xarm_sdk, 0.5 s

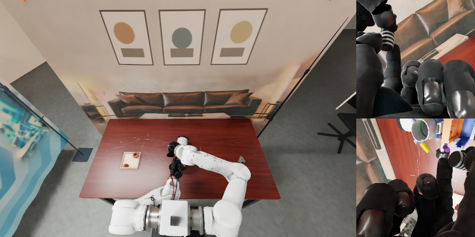R 392 4 318, -1 -32 -95, -79 -58 20, 13, tips -47 -142 167, -21 -160 156, -30 -151 102, -14 -149 95, -2 -130 70. L 388 15 310, 75 0 66, 64 -26 -72, 13, tips -18 143 197, -6 155 185, -1 133 118, 2 131 100, 14 126 83. Camera -71 -30 1282, 63 4 -77, 4 -100 -2
right.set_servo_cartesian([392.3, 3.8, 318.1, 167.9, -14.5, -50.9])
right.set_gripper_position(115)
right.move_thumb(-47.3, -142.1, 166.7)
right.move_index(-21.2, -159.9, 156.0)
right.move_middle(-30.2, -150.7, 101.8)
right.move_ring(-13.8, -149.1, 95.1)
right.move_little(-2.5, -130.1, 69.8)
left.set_servo_cartesian([388.2, 14.8, 309.7, -47.6, -11.3, -100.2])
left.set_gripper_position(121)
left.move_thumb(-18.1, 143.3, 197.4)
left.move_index(-5.9, 155.3, 184.7)
left.move_middle(-0.9, 133.1, 117.8)
left.move_ring(2.3, 131.3, 99.7)
left.move_little(14.2, 125.9, 83.2)

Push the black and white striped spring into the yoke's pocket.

right.set_servo_cartesian([392.7, 3.6, 318.3, 167.8, -14.5, -51.0])
right.set_gripper_position(261)
right.move_thumb(-52.3, -136.9, 167.3)
right.move_index(-25.3, -167.1, 160.7)
right.move_little(-2.6, -130.1, 69.5)
left.set_servo_cartesian([387.7, 14.3, 310.1, -47.7, -11.3, -100.1])
left.set_gripper_position(57)
left.move_ring(2.2, 131.4, 99.6)
left.move_little(14.3, 125.8, 83.4)
